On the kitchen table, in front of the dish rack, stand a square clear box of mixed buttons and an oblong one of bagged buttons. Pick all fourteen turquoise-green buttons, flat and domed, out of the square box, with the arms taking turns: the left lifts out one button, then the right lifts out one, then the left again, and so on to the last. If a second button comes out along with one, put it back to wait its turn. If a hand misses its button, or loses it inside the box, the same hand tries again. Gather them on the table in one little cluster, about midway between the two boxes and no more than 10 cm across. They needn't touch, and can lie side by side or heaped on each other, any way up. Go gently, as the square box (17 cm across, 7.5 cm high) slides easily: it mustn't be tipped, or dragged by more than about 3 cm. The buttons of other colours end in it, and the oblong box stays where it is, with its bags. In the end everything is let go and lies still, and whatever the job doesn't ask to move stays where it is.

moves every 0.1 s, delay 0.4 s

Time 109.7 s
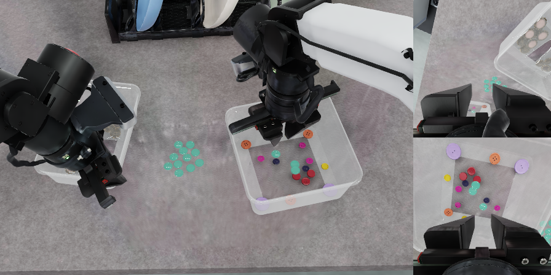C557 R522668353502600503408503460024 L463656333533593516455501589029

R501510499 L497498496502500498500
R501511499 L496498496502499498500
R501511499 L495498495502499498500
R501511499 L496498495502500498500
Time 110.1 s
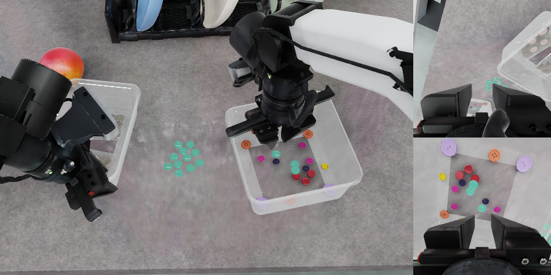C557 R521672354502600503408503460024 L461656330538591519453501588029

R501508499 L498498497
R502505498 L499498499
R502503498
R502503498
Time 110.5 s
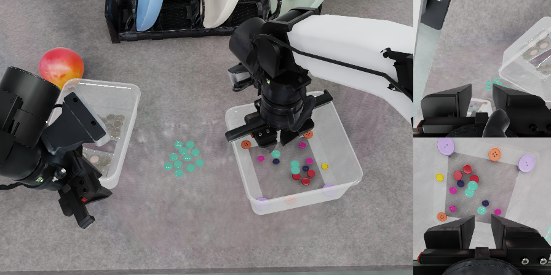C557 R521674354502600503408503460024 L459655328539590520452501588029

R502503498
R502503498
R501502498
R501501499
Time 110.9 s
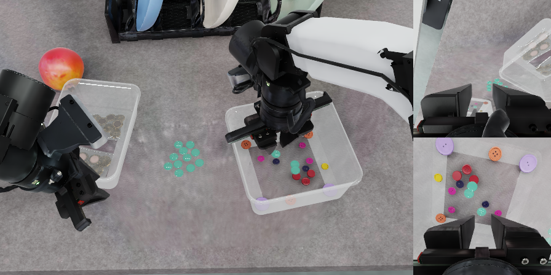C557 R521675354502600503408503460024 L459655327540590520453501588029

hold
hold
hold
hold
